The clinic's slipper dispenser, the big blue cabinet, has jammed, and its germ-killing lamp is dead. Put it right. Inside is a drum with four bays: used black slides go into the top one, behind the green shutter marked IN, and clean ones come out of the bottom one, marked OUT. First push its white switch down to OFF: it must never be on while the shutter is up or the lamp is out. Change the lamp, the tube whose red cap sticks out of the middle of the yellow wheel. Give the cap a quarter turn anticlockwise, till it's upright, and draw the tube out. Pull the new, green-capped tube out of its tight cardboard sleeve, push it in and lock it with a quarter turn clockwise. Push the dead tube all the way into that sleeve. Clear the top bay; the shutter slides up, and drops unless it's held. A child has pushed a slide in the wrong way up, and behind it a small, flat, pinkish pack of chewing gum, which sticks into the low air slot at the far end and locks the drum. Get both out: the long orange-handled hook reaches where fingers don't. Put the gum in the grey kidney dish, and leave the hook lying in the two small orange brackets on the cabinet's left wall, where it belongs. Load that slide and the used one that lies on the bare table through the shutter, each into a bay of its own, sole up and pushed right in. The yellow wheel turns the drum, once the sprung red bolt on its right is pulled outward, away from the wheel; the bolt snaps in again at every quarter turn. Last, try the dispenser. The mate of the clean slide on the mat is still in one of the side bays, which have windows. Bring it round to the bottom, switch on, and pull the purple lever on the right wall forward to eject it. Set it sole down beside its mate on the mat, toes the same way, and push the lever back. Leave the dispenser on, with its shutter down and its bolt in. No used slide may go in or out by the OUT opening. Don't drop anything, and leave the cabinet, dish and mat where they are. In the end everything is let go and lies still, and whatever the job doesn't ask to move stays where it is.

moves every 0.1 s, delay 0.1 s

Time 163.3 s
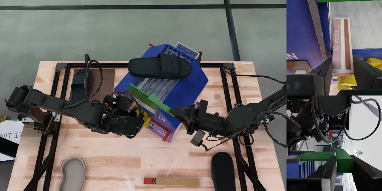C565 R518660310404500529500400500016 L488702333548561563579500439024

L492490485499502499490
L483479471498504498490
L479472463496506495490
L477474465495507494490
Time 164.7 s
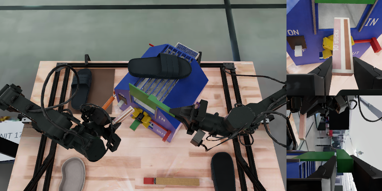C565 R518660310404500529500400500016 L475687312562561549569487428024

L498511495502507507490
L498514493502509509490
L497517491502512510490
L496519490502514512490
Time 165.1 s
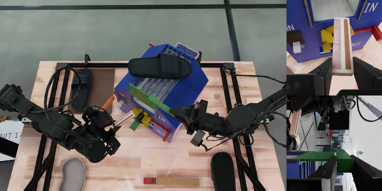C565 R518660310404500529500400500016 L474692309560567543560497420024

L495523488503517513490
L493525487503518514490
L492526485503521514490
L490527484502522515490
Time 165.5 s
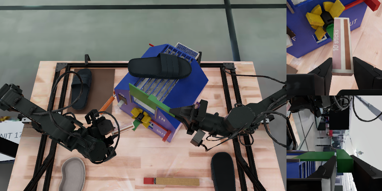C565 R518660310404500529500400500016 L471702304556577531538510408024

L489527483502524515490
L487529483502526514490
L485528482501528513490
L483528481501530513490
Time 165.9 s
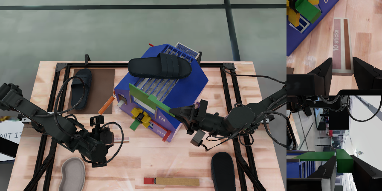C565 R518660310404500529500400500016 L465713297547587514500516401024

L481528480500531513490
L480527481499531511490
L478525480498532510490
L477524481497532509490
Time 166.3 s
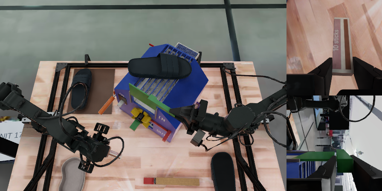C565 R518660310404500529500400500016 L457724290534594495457511410024

L476523481496532507490
L475521481495532506490
L474518483493532505490
L474516484492532503490
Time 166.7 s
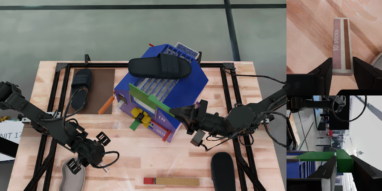C565 R518660310404500529500400500016 L447732283518595476422499438024

L474514484491530502490
L475513486491528501490
L475511486490527499490
L475509488490526498490
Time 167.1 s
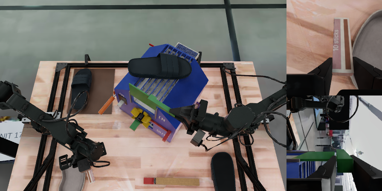C565 R518660310404500529500400500016 L437738277503591459404491474024

L477507489490524498490
L478505490489522498490
L480504491489520497490
L481503493490517497490
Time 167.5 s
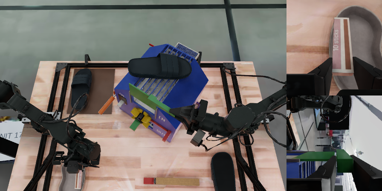C565 R518660310404500529500400500016 L428740273490584446400493506024

L483502494491515497490
L486501495491513497490
L489501496493510498490
L491500497494508498490
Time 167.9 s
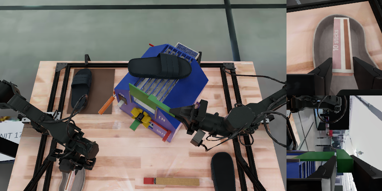C565 R518660310404500529500400500016 L422740271483577439403498525024

L493500498496506498490
L496500499497503499490
hold
hold
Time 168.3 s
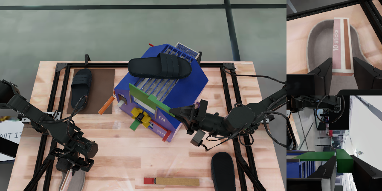C565 R518660310404500529500400500016 L420741270480575436405500530024

hold
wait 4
L500506500
L500512500
L500515500
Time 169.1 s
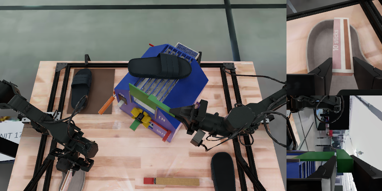C565 R518660310404500529500400500016 L420743270480574436405501530024

L500515500
L500510499
L500510500
L501513500
